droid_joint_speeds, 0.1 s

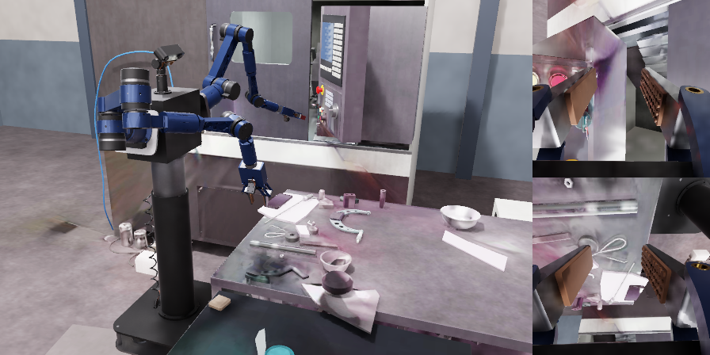R joints 7 36 -105 -65 -56 -30, 417 -150 201, -1 42 -91, -100 -1 0, 47. L joints 93 -40 -125 27 51 -18, 259 927 273, 49 79 -38, -85 53 0, 43. Camera 981 -1614 866, -32 88 -34, 94 34 0

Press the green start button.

done
